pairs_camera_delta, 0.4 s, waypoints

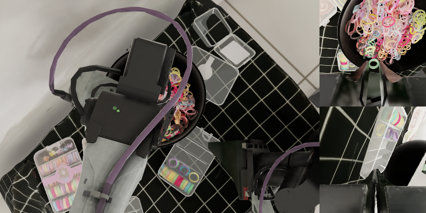R 102 79 774, -81 8 58, -59 -10 -80, 0. L -6 27 706, -4 -3 100, 43 -91 -1, 17. Camera 792, -1 -17 -99

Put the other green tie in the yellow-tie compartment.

R: position x=+2 y=+3 z=+4 rotation rx=-0.1 ry=+0.8 rz=-1.0 | L: position x=+30 y=+3 z=-24 rotation rx=+11.5 ry=+4.9 rz=+21.7 grip=-6
